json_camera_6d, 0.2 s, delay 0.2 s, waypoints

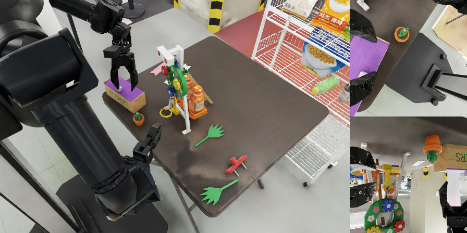R -62 44 1082, 40 -68 61, -1 -67 -74, 27. L -222 -120 1205, -2 88 47, -96 -15 24, 66. Camera 820, 0 -63 -78
{"right": {"position": [-0.062, 0.044, 1.082], "rotation": [-0.918, -0.289, 0.272, -0.008, -0.671, -0.741], "gripper": 0.027}, "left": {"position": [-0.222, -0.120, 1.205], "rotation": [-0.286, 0.445, -0.848, -0.958, -0.155, 0.242], "gripper": 0.066}}

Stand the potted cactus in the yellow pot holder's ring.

{"right": {"position": [-0.069, 0.052, 1.069], "rotation": [-0.918, -0.299, 0.262, 0.003, -0.664, -0.747], "gripper": 0.026}, "left": {"position": [-0.211, -0.097, 1.204], "rotation": [-0.103, 0.373, -0.922, -0.993, 0.008, 0.114], "gripper": 0.066}}
